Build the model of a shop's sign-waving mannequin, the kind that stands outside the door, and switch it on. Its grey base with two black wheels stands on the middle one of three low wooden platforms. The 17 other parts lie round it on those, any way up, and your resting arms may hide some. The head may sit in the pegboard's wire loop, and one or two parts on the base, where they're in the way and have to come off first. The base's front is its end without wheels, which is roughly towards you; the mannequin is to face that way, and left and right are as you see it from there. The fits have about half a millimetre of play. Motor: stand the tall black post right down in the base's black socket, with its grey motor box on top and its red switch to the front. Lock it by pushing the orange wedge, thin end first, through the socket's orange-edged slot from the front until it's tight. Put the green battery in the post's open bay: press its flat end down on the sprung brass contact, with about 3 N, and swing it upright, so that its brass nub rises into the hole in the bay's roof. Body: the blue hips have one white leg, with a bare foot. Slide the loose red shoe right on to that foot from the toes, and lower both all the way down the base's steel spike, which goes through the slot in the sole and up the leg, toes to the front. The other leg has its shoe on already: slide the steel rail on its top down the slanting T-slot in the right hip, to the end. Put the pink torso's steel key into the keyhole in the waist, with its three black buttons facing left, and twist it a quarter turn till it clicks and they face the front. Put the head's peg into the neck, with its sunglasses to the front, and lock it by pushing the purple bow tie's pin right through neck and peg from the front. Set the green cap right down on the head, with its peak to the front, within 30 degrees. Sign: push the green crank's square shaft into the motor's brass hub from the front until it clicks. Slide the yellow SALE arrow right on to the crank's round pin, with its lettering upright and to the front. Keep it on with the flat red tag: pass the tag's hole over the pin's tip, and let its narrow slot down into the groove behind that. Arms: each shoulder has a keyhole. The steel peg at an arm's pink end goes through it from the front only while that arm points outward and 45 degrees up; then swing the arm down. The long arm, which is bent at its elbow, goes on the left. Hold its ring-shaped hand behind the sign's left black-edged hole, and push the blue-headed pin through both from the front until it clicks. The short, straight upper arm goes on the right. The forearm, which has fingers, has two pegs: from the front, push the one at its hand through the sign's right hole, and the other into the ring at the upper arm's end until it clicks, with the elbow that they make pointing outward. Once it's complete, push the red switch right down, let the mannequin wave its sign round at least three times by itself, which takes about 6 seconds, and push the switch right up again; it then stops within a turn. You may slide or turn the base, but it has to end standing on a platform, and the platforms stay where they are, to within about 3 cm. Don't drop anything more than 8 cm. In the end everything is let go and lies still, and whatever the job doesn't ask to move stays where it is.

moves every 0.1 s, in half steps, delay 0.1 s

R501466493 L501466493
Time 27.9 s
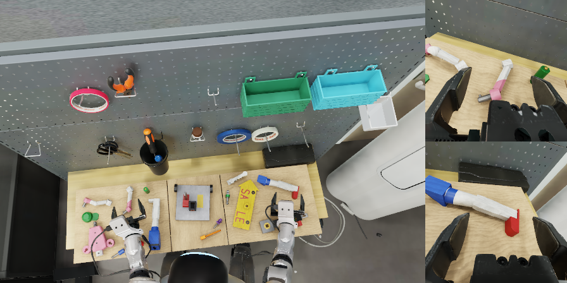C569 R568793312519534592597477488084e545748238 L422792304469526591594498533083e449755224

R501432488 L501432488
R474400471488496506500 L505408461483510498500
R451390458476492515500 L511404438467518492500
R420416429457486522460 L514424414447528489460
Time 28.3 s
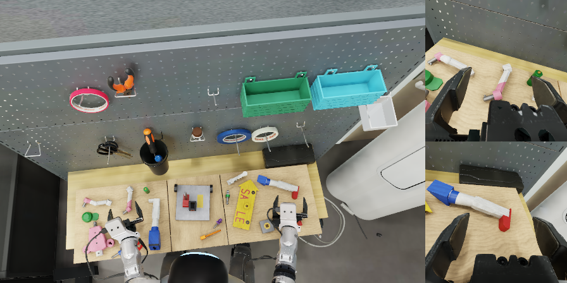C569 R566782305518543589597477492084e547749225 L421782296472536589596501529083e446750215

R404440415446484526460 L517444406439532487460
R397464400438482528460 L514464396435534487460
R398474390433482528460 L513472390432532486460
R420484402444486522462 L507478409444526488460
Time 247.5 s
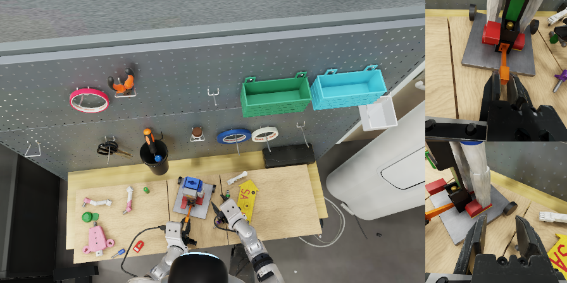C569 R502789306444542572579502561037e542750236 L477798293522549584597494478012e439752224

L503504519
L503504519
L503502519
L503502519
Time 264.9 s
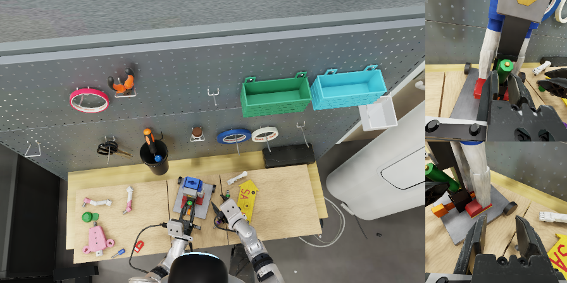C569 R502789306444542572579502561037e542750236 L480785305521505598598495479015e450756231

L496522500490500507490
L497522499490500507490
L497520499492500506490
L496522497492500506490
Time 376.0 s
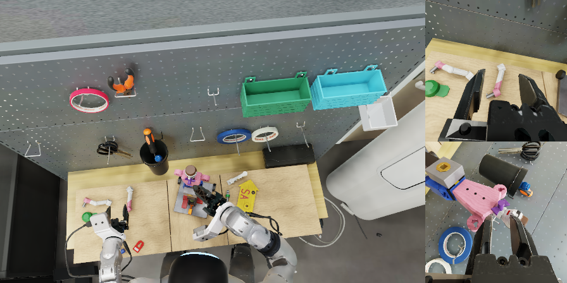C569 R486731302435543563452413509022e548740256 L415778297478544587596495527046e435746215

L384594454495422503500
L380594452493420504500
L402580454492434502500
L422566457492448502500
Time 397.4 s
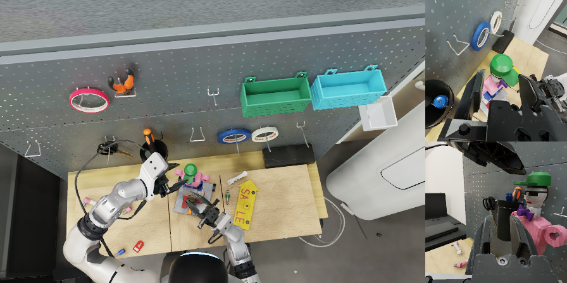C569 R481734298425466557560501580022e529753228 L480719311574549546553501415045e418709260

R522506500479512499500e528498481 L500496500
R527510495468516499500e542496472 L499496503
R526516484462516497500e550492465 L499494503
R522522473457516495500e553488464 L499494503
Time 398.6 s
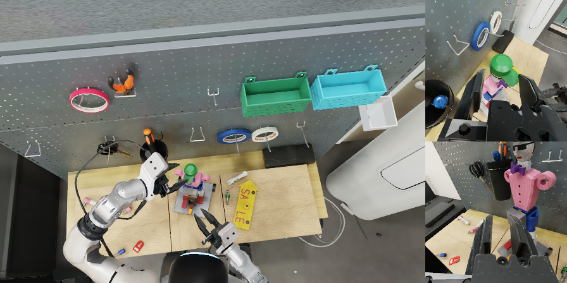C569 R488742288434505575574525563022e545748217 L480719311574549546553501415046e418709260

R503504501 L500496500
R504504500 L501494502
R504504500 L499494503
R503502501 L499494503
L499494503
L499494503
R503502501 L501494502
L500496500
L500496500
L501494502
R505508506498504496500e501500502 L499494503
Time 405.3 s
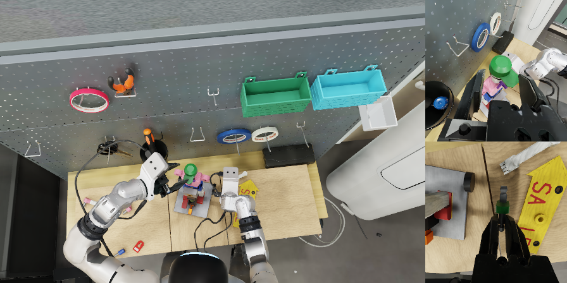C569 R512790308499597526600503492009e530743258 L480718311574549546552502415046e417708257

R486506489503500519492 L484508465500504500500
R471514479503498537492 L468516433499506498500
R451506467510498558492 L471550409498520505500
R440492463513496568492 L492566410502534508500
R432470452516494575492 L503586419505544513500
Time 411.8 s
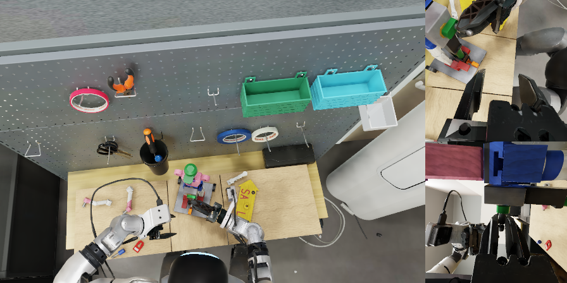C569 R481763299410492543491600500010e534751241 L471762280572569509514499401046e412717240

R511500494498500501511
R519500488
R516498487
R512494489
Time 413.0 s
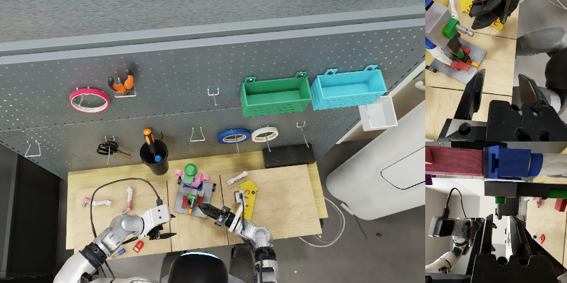C569 R488764297410493543492600500021e538751238 L471762280572569509514499401046e412717240

R501496497
R501496497
R501496497
R501498497
R501496497
R501496497
R501498497
R501498497
R501498497
R500498496
R500498496
R513512500505504484510
R526526502511510465510
R547538503517518442516
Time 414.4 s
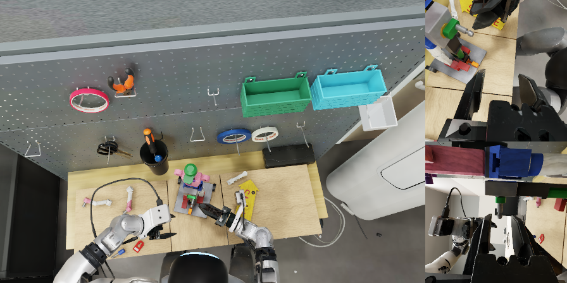C569 R490765296411499545500600502030e539751236 L471762280572569509514499401046e412717240

R559538505521524431511
R570534509522528425516
R576530512524530425511
R580538515524534425516
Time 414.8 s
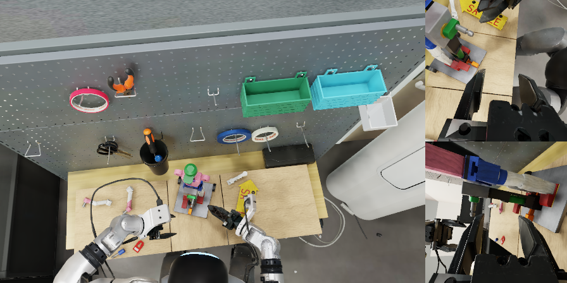C569 R501772297424529559542590510050e541751228 L471762280572569509514499401046e412717240

R581548517524536425511
R574550513528534427516
R568544510532532427511
R569550512529534426512
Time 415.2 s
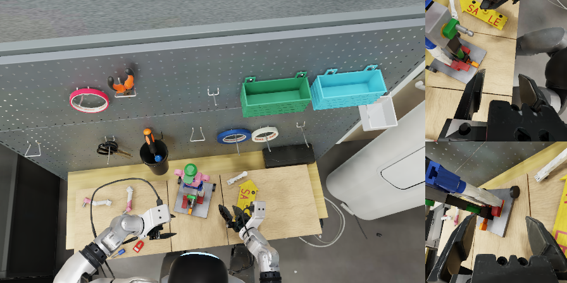C569 R514780299455545577578562509069e540751221 L471762280572569509514499401046e412717240

R571558515522536425507
R570574513509542426500
R566584511498544427500
R545568504496536439500
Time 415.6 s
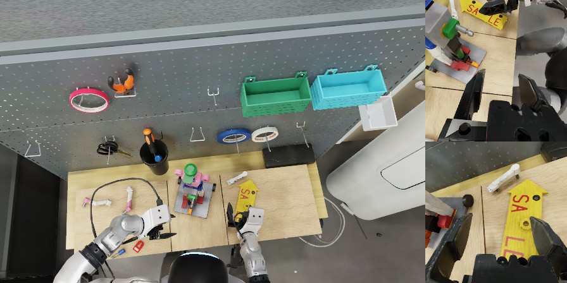C569 R525791302497549587596525490076e534752221 L471762280572569509514499401046e412717240

R531552495494526449500
R515528490496512471500
R503512492497504486500
R499504494
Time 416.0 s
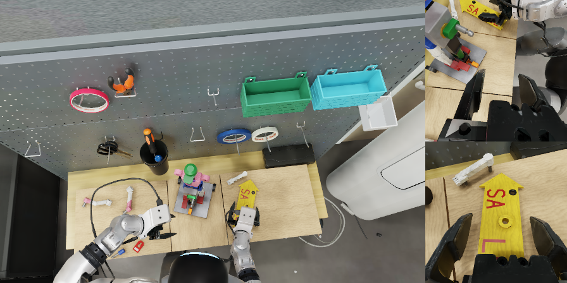C569 R529797302517550585597504478076e529752225 L471762280572569509514499401046e412717240

R497502495
R495502496
R494502497
R494502497
R495502494
R493502495
R494502497
R495502496
R495502496
R495502496
R497510508
R499516521
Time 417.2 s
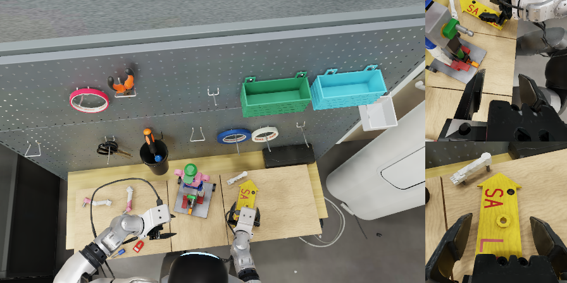C569 R530798303518550585597503478076e529752227 L471762280572569509514499401046e412717240

R503520523
R504522516
R503518510
R500516509
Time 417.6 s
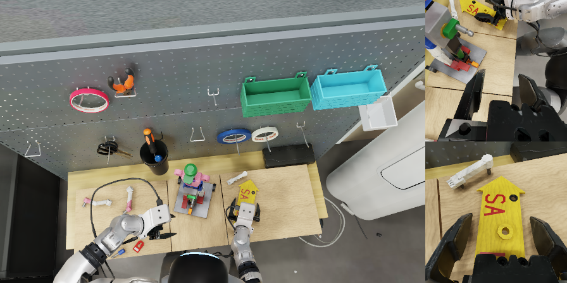C569 R530800307518549585598502479076e529752232 L471762280572569509513499401046e412717240

R502514508
R500514509
R501514511
R500512509
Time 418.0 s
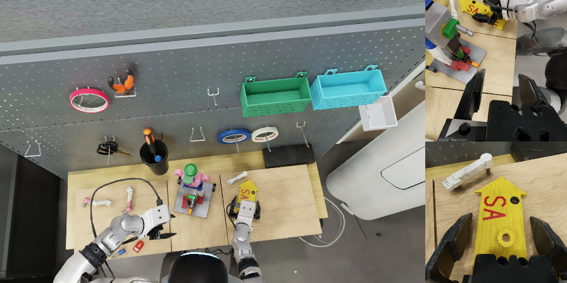C569 R531802310518549585598502479076e529752235 L471762280572569509513499401046e412717240

R499510503
R498506496
hold
hold
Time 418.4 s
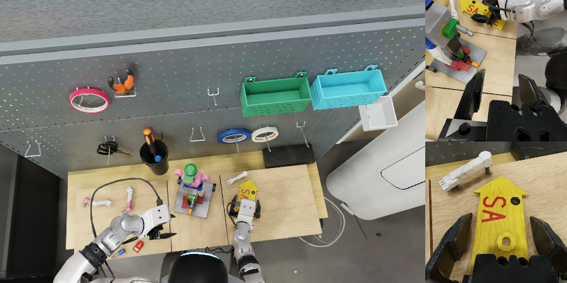C569 R531802310518550585598502478076e529752237 L471762280572569509513499401046e412717240

hold
R496504497
R497502499
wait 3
R499502498500500500460
R500500500500500500460
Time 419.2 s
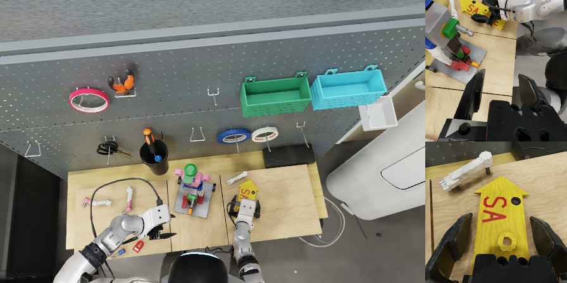C569 R531802310518550585598502478063e529752237 L471762280572569509513499401046e412717240

R500500500500500500460
R500500500500500500460
R500500500500500500460
R500500500500500500460
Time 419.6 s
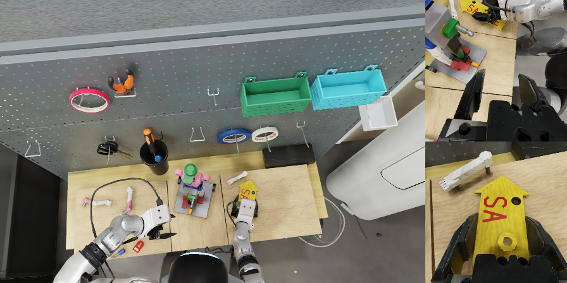C569 R531803310518550585598502478060e529752237 L471762280572569509513499401046e412717240

R500488500
R500474500
R498448501
R499430503
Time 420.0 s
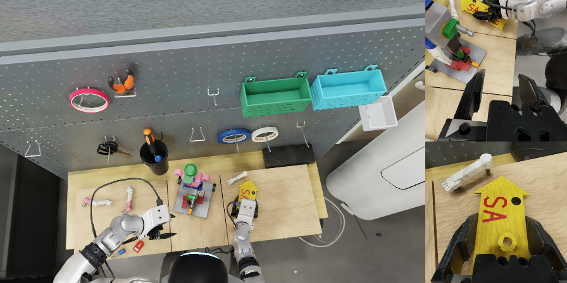C569 R531799309518551584598503478060e530752234 L471762280572569509513499401046e412717240

R497446504
R497470506
R499494503
hold
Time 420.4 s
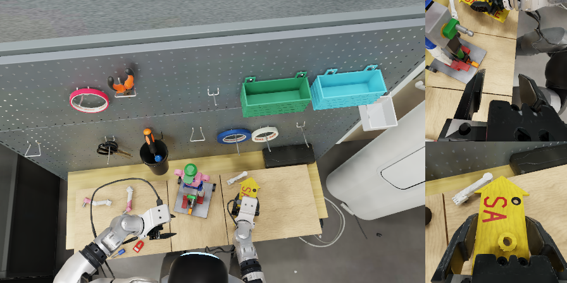C569 R531793310517550585598503479060e531753230 L471762280572569509513499401046e412717240

hold
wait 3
R504486500508494480490 L496504500503484496500
R509476500514488461490 L490506503507468492500
R503462496526478442490 L485502506512452485500
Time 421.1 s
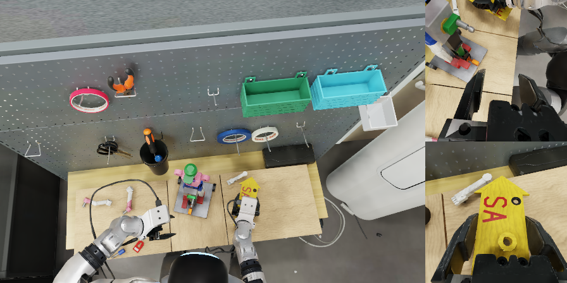C569 R532791310519546587598495481060e532752230 L469765279570570515522499403046e412716237

R491454491531472434490 L488494515520444478500
R468448481538464433490 L488492520523438479500
R449446475541458436490 L486492521524436481500
R426452457544448446490 L482496514522436482500
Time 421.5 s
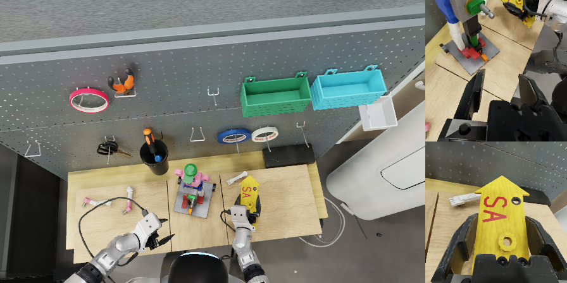C569 R529783308515520597592461494060e536752227 L466766280566559546557501418046e413718224

R413458441542442451490 L480502508519438481500
R403472413539434462490 L481504503518438482500
R397482396536430470490 L483510498515440481500
R401496382527426477490 L488508495512450485500
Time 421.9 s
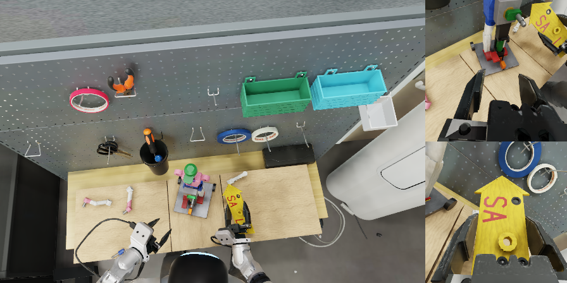C569 R514777296481495598577438512060e542750225 L461766283547546576585502447046e418724212

R404506379518426482490 L493508495509462486500
R401518414510434468490 L498508492502480495500e513508486
R392528452508440451490 L504506491498492496500e503500496
R398534481513450435490 L507502492
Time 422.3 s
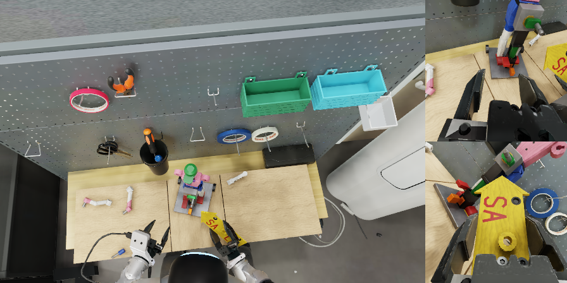C569 R497778281442494581555424534060e546749225 L459767283535540584592501461046e423728207

R410538490518456430490 L507500492
R429538498522466425490 L508500494
R443534507526470424490 L508500494
R458510524530482433490 L508500494
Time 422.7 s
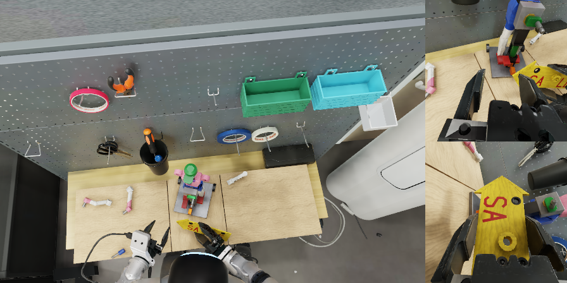C569 R483784280425515564510406533060e545750229 L459767283535541584592501462046e423728207

R465486536535492441490 L508500494
R464434543536502479490 L508500494
R460392548537506510490 L508500494
R467390540528504524490 L504500495
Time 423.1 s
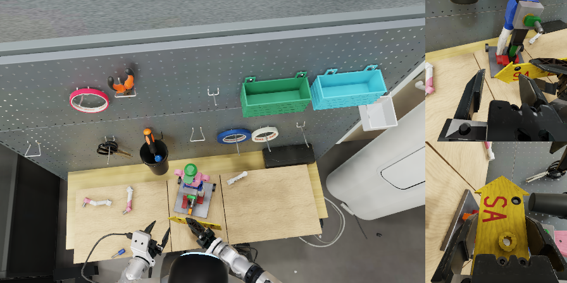C569 R476776287425515565491401513060e543750233 L460767282536541584592500461046e423728207

R477406530523504522490 L503500496
R494446519514504513490
R497472513506504508490
R502488508
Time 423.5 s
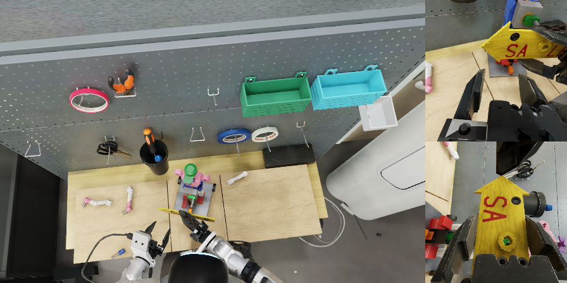C569 R472765289425503566500400504060e542750235 L460767282536541584592499461046e423727207

R502492508
R504494507
R504496507
R504496507
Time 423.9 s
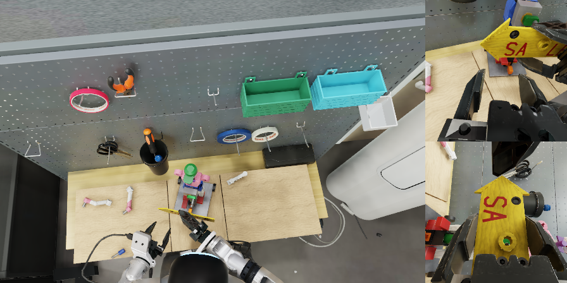C569 R472764290425502566501400504060e542750235 L460767282536541584592499461046e423727207

R504496507
R504496507
R504496507
R504496507
R502498504
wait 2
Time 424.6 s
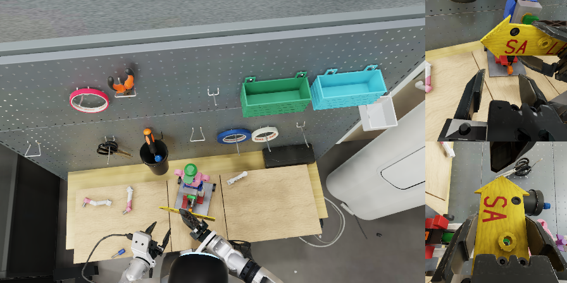C569 R473764290426501567501400504060e542750235 L460767282536541584592499461046e423727207

R501498506
R504498512
R505498518
R506502517500500500490
R506502511
R503502505
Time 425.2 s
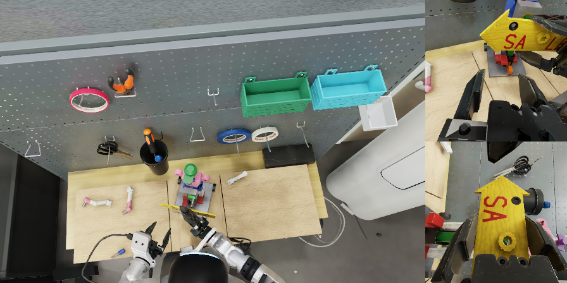C569 R473764293425501567501400502060e542750236 L460767282536541584592499461046e423727207

R502502504
R502502504
hold
hold
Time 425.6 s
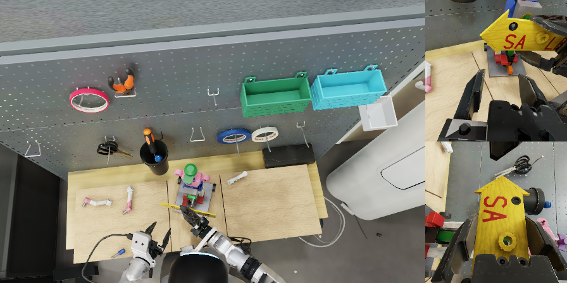C569 R473764293425501567501400503060e542750237 L460767282536541584592499461046e423727207

hold
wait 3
R502500504
R502500508
R504500512
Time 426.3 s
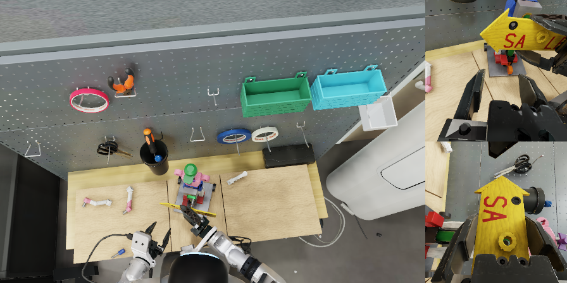C569 R473764294425501567501400503060e542750237 L460767282536541584592499461046e423727207

R504502512
R504500507
R502502504
hold
